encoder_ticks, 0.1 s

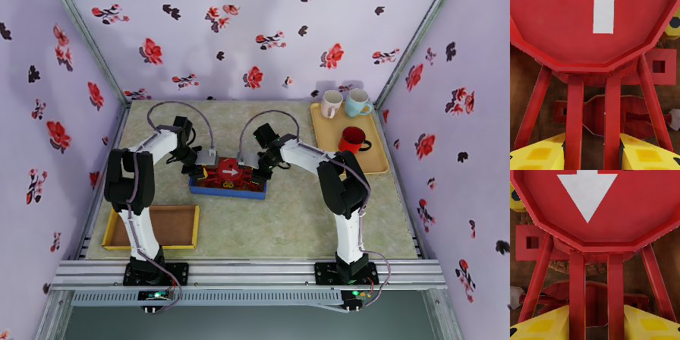R joints 34 117 84 -39 -19 -48, 344 -9 44, 6 43 -90, 100 -9 3, 29. L joints -9 113 78 -51 26 85, 361 174 44, 1 -44 -90, -100 7 -5, 29. Camera -174 2 949, 51 -1 -86, -1 -100 1
2433,3382,3006,1606,1837,1498,29,1945,3328,2941,1470,2340,3010,29

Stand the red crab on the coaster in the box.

2437,3389,3009,1583,1833,1498,18,1929,3328,2934,1447,2328,2993,19
